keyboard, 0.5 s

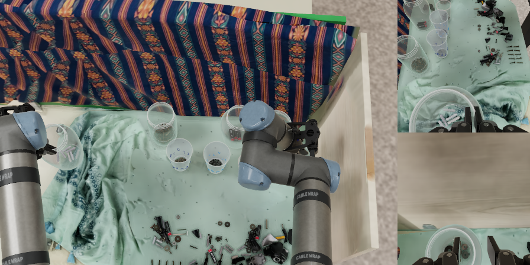R 290 1253 436, 52 85 -4, -8 0 -100, 35. L -359 1095 405, 52 85 -4, -8 0 -100, 7. Camera 1459, 0 92 38, 100 0 0

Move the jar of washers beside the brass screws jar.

R> a1 f18 x5 L> x7
